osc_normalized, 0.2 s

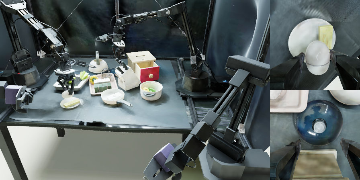R 187 -23 100, -4 17 -99, 93 35 2, 59. L -164 166 63, -18 -18 -97, -68 -69 26, 37. Camera -1017 -215 598, 86 6 -51, 7 -100 0

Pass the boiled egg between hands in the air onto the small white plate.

[0.001, 0.006, -0.027, 0.000, 0.000, 0.000, -1.00, 0.000, 0.002, -0.004, 0.000, 0.000, 0.000, -0.12]
